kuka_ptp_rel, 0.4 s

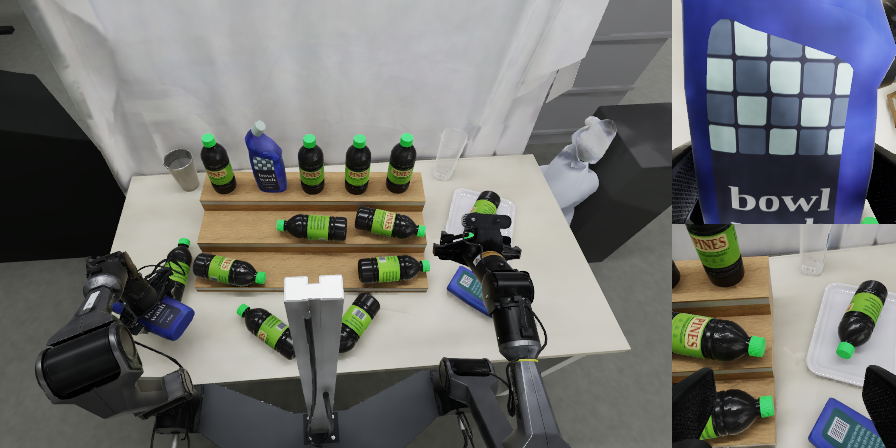R joints -6 42 -40 -2 38 2, 246 -324 294, 80 -7 -59, -11 -99 -2, 85. L joints 22 79 -39 -1 53 -40, 192 374 123, 0 2 -100, 88 -48 -1, 86. Camera -159 -22 976, 56 -4 -83, -6 -100 0

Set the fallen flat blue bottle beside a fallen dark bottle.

R: GRIP(86.3)
L: PTP_REL {A1 -7.21, A2 3.56, A3 8.23, A4 -1.33, A5 -11.48, A6 -17.38}
L: GRIP(57.4)
